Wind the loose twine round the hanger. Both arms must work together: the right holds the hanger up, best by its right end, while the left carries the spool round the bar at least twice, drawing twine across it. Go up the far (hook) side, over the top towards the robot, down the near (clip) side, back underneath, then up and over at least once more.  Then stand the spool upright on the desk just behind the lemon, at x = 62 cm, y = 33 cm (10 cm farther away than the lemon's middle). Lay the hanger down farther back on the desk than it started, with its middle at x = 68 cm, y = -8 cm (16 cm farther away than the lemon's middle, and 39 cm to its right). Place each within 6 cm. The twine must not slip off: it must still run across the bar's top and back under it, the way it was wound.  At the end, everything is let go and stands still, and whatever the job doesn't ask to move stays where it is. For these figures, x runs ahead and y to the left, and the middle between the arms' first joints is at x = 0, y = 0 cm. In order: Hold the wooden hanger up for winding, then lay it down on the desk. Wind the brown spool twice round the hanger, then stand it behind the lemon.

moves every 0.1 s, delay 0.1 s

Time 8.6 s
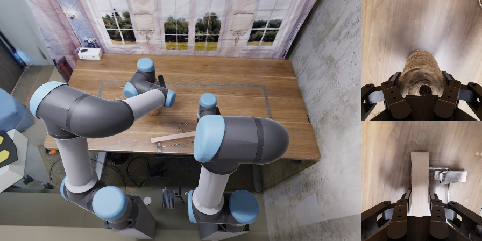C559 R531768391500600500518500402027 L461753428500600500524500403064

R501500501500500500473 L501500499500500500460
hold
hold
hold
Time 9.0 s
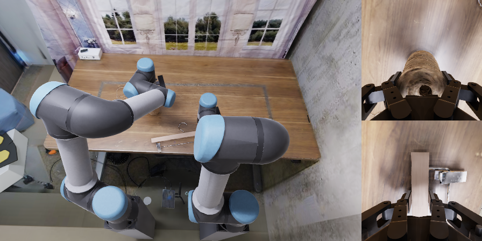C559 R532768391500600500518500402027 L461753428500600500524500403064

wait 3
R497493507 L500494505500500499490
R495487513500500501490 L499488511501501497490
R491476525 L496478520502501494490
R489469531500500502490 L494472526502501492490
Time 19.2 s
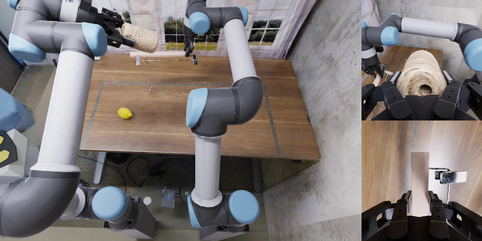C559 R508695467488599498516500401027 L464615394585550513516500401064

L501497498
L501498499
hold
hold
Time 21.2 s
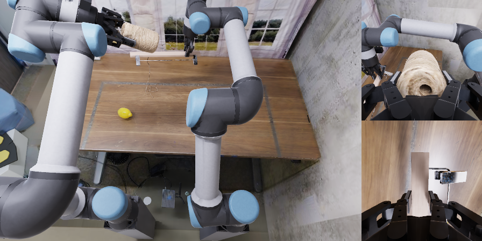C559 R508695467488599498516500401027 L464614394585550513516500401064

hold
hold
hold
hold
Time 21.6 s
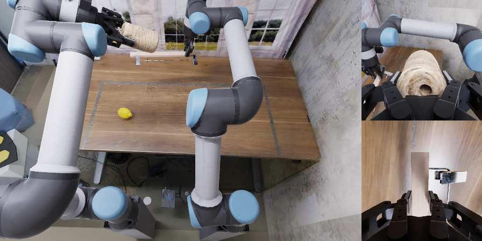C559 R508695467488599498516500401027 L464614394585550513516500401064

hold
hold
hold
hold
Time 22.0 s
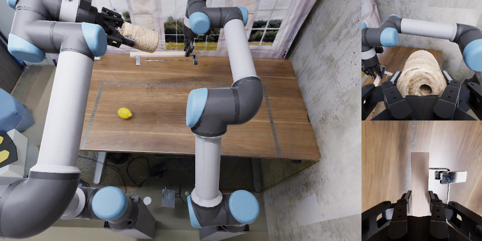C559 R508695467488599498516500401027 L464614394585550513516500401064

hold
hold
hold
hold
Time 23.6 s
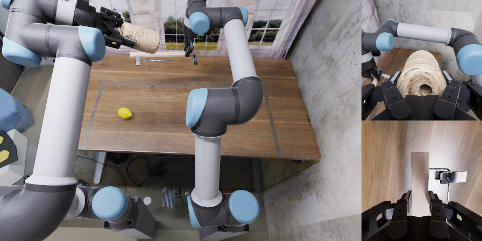C559 R508695467488599498516500401027 L466608384586549514516500401064

L512470449
L513468447
L512468447
L512468447
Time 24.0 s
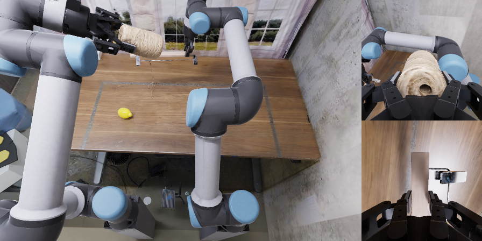C559 R508695467488599498516500401027 L470596365586549514516500401064

L512468447
L511471453
L509475459
L507482470
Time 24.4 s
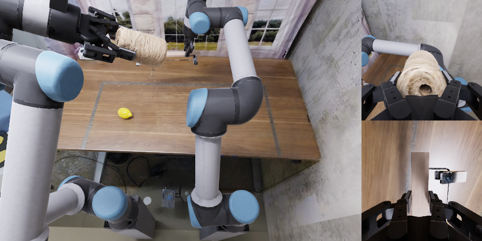C559 R508695467488599498516500401027 L474585348586549514516500401064

L506486477
L503493489
L501498496
hold
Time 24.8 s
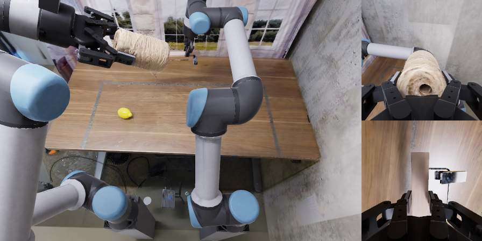C559 R508695467488599498516500401027 L475581341586549514516500401064

hold
L500501502
L500501502
L500501502
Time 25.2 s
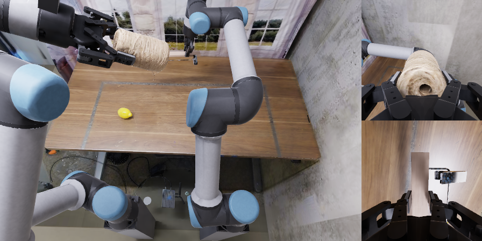C559 R508695467488599498516500401027 L475581341586549514516500401064

L500502502
L500502502
L500502501
hold
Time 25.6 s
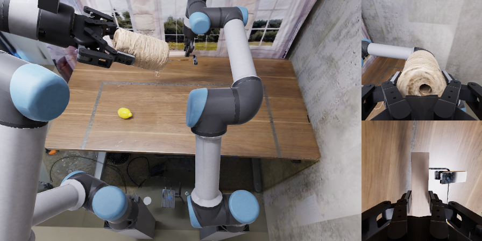C559 R508695467488599498516500401027 L475581341586549514516500401064

hold
hold
hold
hold
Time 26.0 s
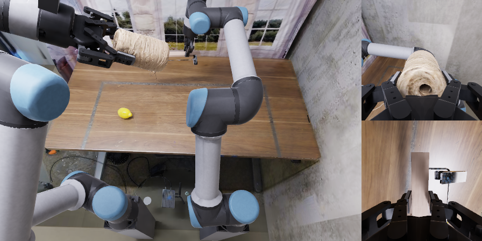C559 R508695467488599498516500401027 L475582341586549514516500401064

hold
L502504507
L507514525
L514531551500501501490
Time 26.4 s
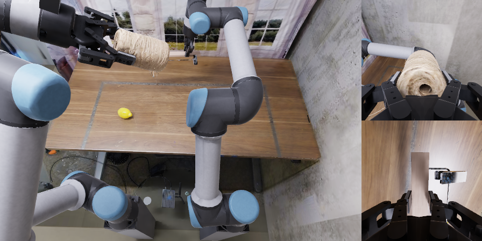C559 R508695467488599498516500401027 L476583344586550514516500401064

L518551578500501502490
L517573597500501503490
L511596609499501503490
L505569572
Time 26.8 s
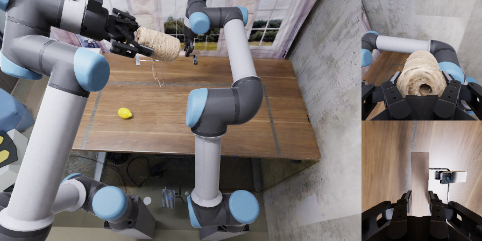C559 R508695467488599498516500401027 L482606375584552513515501401064

L498582572
L490603574500500501490
L490595566
L483602555
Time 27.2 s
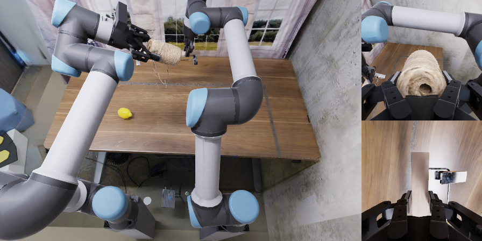C559 R508695467488599498516500401027 L481641402583554512515500401064

L474619547
L475609541
L471607524
L466614511
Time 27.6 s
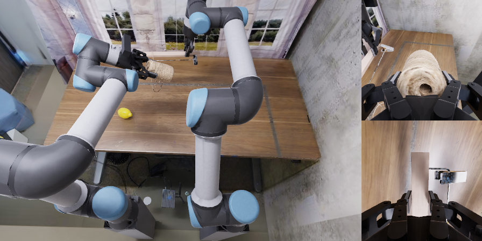C559 R508695467488599498516500401027 L474673414583554513515501401064

L469603509
L470594496500500499490
L470593484500500498490
L461619470
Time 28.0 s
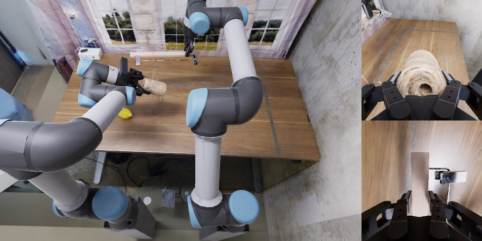C559 R508695467488599498516500401027 L461715415584553513515500401064

L468595464500499497490
L475573464
L483552469
L490531479500500499490
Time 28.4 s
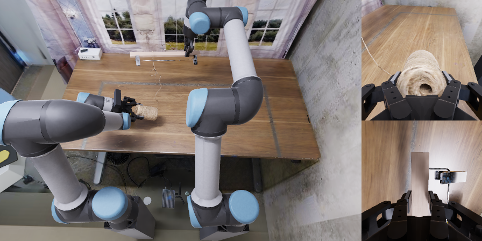C559 R508695467488599498516500401027 L451744402585551513516500401064

L496514490
L499503498
hold
hold
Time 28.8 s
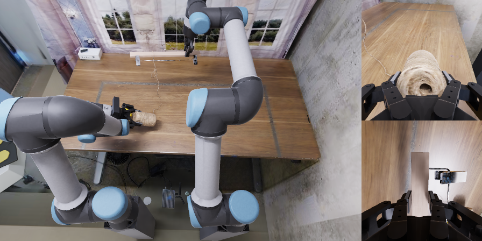C559 R508695467488599498516500401027 L450747400585550513516500401064

hold
hold
hold
L497494510
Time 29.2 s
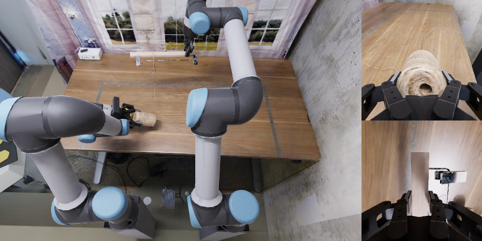C559 R508695467488599498516500401027 L450747400585550513516500401064

L495489520501500499490
L492479534
L492474541
L490469549
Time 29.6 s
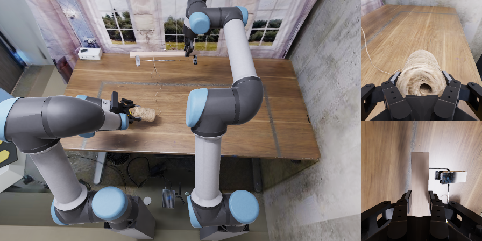C559 R508695467488599498516500401027 L448741410586549513516500401064

L489467551
L488465553
L489466553
L489466554
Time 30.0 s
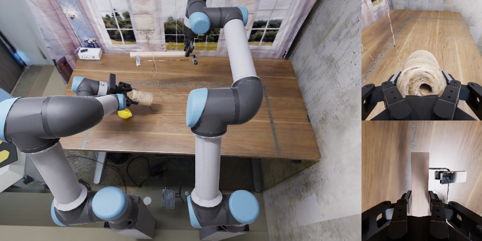C559 R508695467488599498516500401027 L445729429586549514516500401064

L489467553
L488467553
L488468553
L488467554
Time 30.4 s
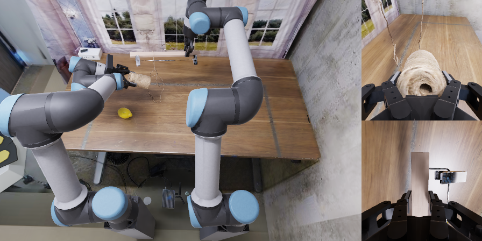C559 R508695467488599498516500401027 L442717448586549514516500401064

L489467553
L489467553
L488468553
L490464550
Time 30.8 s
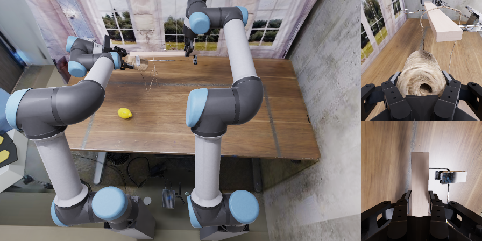C559 R508695467488599498516500401027 L438705467586549514516500401064

L492460547
L500451532
L505445520
L511442499
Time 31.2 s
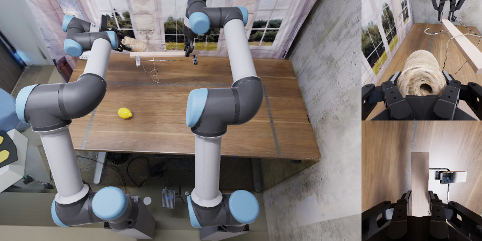C559 R508695467488599498516500401027 L438688480586549514516500401064

L513440488
L514448468
L513453457
L513461447
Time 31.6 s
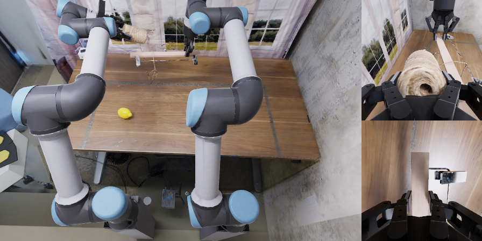C559 R508695467488599498516500401027 L441671472586549513516499401064

L513461446
L513464445
L512463445
L512464445
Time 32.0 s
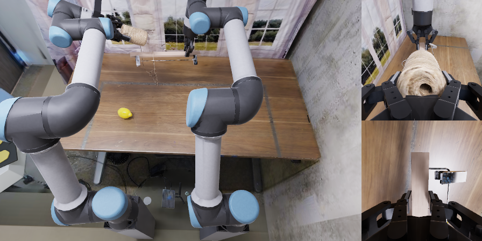C559 R508695467488599498516500401027 L445658453586549514516500401064

L512464445
L513465445
L513466444
L513466444
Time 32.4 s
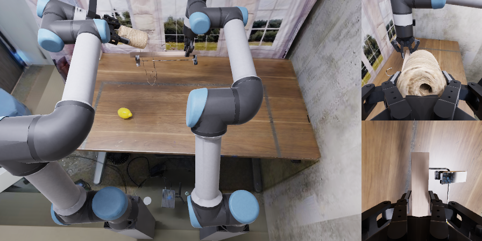C559 R508695467488599498516500401027 L448646433586549514516500401064

L512466444
L512466445
L512466445
L512466445
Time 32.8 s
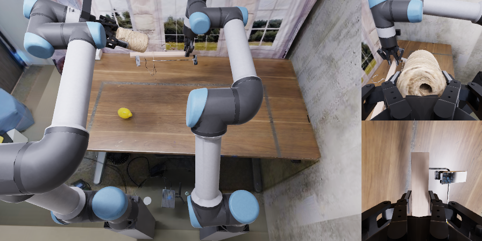C559 R508695467488599498516500401027 L452634414586549514516500401064

L512466444
L512467444
L512467444
L510471451
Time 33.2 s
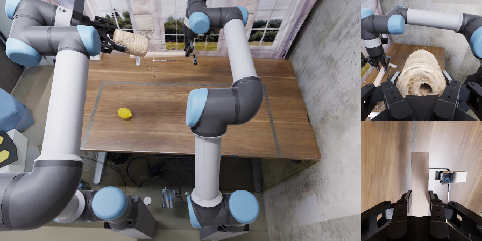C559 R508695467488599498516500401027 L455622395586549514516500401064

L509474456
L507482468
L506485474
L503492486
